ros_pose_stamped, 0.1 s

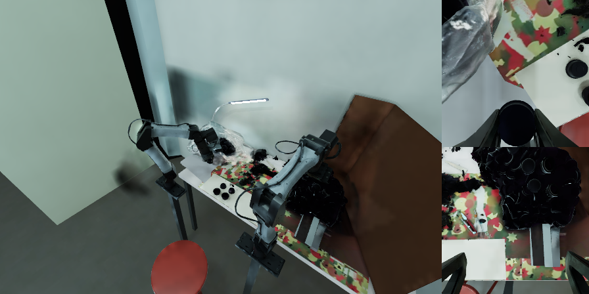R 279 -351 326, 49 1 -87, 1 -100 -1, 98. L 231 176 149, 33 -10 -94, -49 -87 -8, 33. Camera -382 -388 881, 63 49 -61, 62 -79 0
right_pose: {position: {x: 0.2788, y: -0.3507, z: 0.3256}, orientation: {x: -0.967, y: -0.002, z: -0.255, w: 0.006}}
right_gripper: {position: 0.0982}
left_pose: {position: {x: 0.2306, y: 0.1758, z: 0.1491}, orientation: {x: 0.950, y: -0.260, z: 0.175, w: 0.004}}
left_gripper: {position: 0.0333}

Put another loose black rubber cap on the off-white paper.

right_pose: {position: {x: 0.2788, y: -0.3506, z: 0.3258}, orientation: {x: -0.967, y: -0.002, z: -0.255, w: 0.006}}
left_pose: {position: {x: 0.1841, y: 0.1323, z: 0.1138}, orientation: {x: 0.890, y: -0.396, z: 0.215, w: 0.069}}
left_gripper: {position: 0.0293}
